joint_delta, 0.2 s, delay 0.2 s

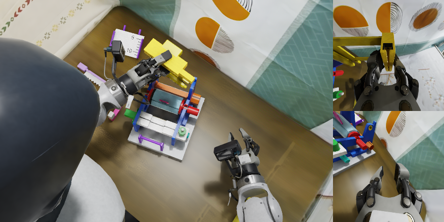R joints -52 -18 19 -98 -58 3 -23, 454 -232 151, 73 64 -23, 66 -59 47, 31. L joints 60 -57 -31 -120 -29 8 44, 465 29 339, 93 -35 8, -10 -4 99, 22. Camera 113 -203 1105, 28 19 -94, 55 -83 0

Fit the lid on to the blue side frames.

R500500500500500500500501 L501381504560507563634478
